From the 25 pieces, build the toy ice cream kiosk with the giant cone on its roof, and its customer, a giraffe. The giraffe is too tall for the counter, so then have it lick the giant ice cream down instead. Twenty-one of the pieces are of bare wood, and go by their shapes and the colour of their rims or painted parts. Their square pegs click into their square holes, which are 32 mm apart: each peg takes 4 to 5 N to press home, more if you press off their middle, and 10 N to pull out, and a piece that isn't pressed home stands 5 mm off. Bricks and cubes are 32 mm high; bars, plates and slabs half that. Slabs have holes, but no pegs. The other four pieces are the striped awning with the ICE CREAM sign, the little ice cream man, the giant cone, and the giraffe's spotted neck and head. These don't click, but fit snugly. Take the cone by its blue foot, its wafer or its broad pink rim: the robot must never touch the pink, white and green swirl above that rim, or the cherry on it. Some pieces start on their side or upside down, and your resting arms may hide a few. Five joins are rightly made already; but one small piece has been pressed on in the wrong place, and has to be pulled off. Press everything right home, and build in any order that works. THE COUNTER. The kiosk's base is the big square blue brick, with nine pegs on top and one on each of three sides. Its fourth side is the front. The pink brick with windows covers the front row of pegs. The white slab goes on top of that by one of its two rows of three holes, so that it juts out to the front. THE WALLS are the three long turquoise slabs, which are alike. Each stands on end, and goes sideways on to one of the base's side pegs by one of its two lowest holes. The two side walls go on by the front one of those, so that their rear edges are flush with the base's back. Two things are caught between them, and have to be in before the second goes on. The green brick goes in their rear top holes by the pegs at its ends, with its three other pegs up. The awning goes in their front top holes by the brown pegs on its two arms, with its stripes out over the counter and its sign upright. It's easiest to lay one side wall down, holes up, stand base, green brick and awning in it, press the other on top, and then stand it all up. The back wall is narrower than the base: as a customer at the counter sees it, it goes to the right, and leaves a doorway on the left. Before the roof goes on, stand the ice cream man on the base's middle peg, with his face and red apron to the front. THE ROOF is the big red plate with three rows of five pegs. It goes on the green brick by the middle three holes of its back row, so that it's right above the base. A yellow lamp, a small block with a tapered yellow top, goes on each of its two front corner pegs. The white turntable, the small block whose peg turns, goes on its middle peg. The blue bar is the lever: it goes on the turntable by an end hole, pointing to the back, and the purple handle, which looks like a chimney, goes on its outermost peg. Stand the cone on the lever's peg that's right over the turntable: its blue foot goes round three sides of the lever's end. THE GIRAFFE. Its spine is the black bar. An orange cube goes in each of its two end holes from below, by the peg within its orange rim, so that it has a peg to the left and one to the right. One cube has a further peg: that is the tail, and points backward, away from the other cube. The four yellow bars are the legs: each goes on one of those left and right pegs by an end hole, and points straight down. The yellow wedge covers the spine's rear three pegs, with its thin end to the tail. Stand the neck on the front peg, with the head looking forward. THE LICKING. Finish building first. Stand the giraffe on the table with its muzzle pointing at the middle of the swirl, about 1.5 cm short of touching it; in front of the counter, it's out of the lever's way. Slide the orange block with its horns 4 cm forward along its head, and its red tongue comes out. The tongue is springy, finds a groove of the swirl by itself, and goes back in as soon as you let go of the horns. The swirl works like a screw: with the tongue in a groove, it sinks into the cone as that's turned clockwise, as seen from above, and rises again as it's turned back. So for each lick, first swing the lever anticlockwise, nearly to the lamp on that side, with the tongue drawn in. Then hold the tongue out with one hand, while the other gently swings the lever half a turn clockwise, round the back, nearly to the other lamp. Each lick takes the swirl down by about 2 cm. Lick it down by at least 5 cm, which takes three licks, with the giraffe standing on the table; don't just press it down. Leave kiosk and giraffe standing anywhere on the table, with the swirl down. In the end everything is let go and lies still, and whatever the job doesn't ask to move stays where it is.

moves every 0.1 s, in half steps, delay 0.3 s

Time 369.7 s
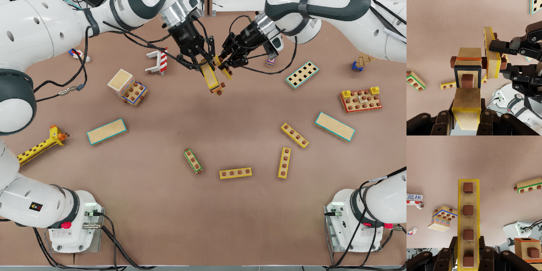C570 R505696390428565475528493404031e615607315 L497686375551575458586458528032e390609312

R486506496 L514492504
R488506496 L514492504
R490504496 L514492504
R490504496 L516490504
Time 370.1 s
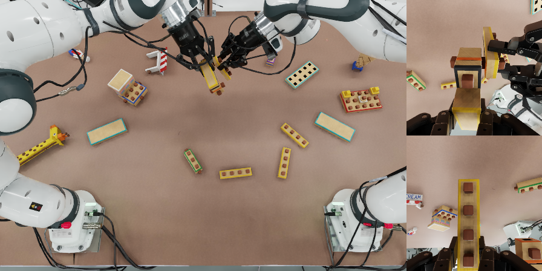C570 R505696390428565475528493404031e615607315 L497686375550575458586458528032e390609312

R490504498 L516490504
R490504498 L516490504
R490504498 L516490504
R490504498 L516490504
R490504496 L516490504
R492504496 L514492504
R492506498 L514494504
R494506498 L514494504
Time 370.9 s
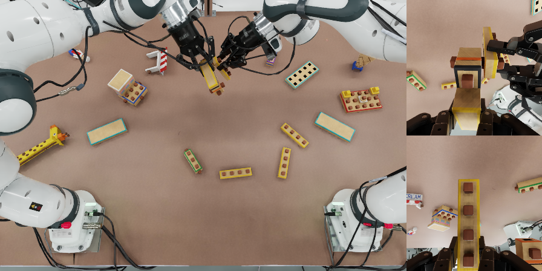C570 R504696390428565475528493404031e615607315 L497686375550576458587459528032e390609312

R494506496 L514494504
R494506496 L514494504
R490508496 L520492504
R486510494 L524490506
R484512494 L528488508
R480514492 L532488509
R478516492 L536488511500500494490
R476518490 L540486513500500492490
